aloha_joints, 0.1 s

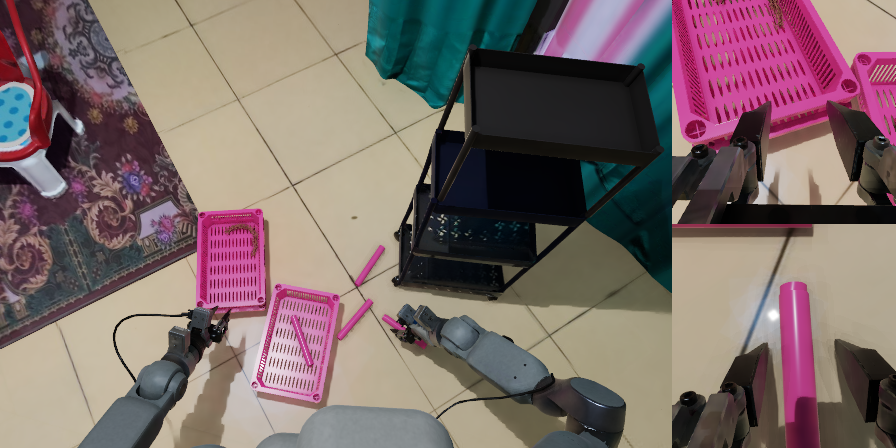R joints -28 48 -54 72 41 -17 -12, 426 -140 17, 28 42 -87, 84 -54 1, 45. L joints 94 -35 -21 -100 -53 8 -1, 397 344 169, 73 -22 -65, -20 -97 10, 37. Camera 68 50 1516, 41 1 -91, 6 -100 2
[1.648, -0.602, -0.369, -1.753, -0.918, 0.134, -0.015, 0.36, -0.497, 0.841, -0.938, 1.263, 0.710, -0.291, -0.210, 0.45]

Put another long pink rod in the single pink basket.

[1.648, -0.602, -0.369, -1.753, -0.918, 0.134, -0.015, 0.38, -0.500, 0.851, -0.940, 1.250, 0.709, -0.287, -0.211, 0.46]
